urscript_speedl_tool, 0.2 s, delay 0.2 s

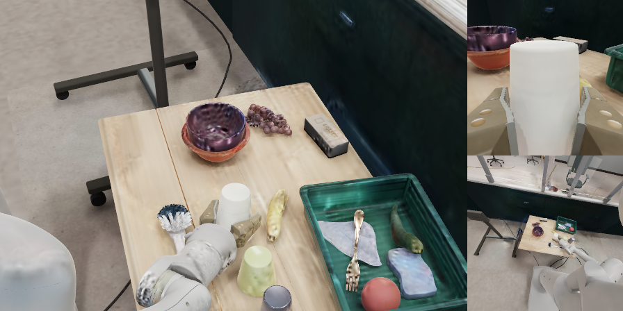R 5 922 816, 39 22 89, 92 0 -40, 82. Camera 971, 0 68 73, 100 0 0

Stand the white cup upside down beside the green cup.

speedl(in_tool([0.001, 0.000, -0.001, 0.00, 0.00, 0.00]), a=5)
rq_move(70)
